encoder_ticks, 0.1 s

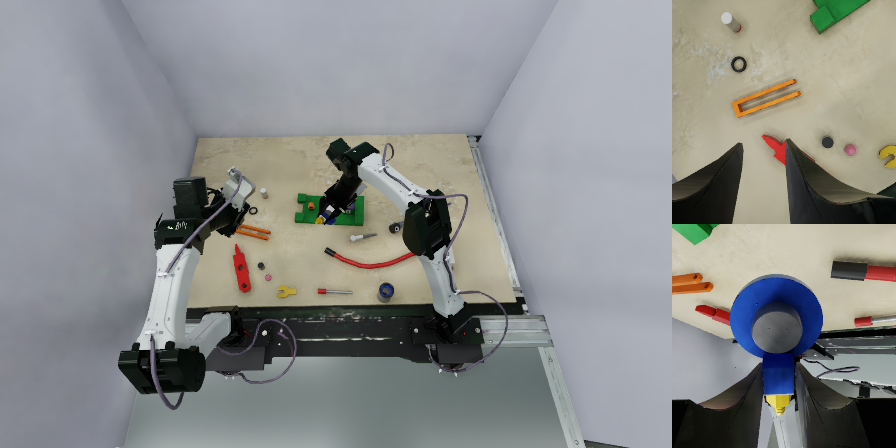R joints 36 130 121 -74 -25 75, 314 44 138, -17 41 -90, -63 -74 -22, 22. L joints 2 57 59 -48 19 37, 268 276 226, 66 -31 -68, -59 -77 -23, 33. Camera -163 8 966, 48 0 -88, -1 -100 -1
2457,3530,3426,1204,1763,2897,22,2069,2693,2722,1500,2268,2468,33

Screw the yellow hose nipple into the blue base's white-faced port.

2470,3539,3418,1253,1863,2760,9,2145,2670,2703,1457,2305,2376,33
